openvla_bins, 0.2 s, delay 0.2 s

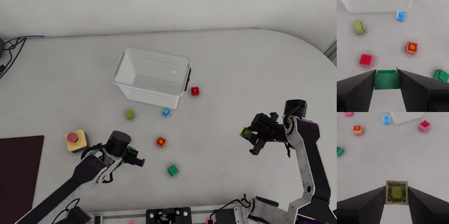R 283 76 816, -42 8 90, 57 -75 33, 31. L -143 133 815, 18 -9 98, 94 31 -15, 31. Camera 923, -2 -41 -91

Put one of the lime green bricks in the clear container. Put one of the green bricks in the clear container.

117 116 123 131 125 127 20 129 116 125 129 130 129 16
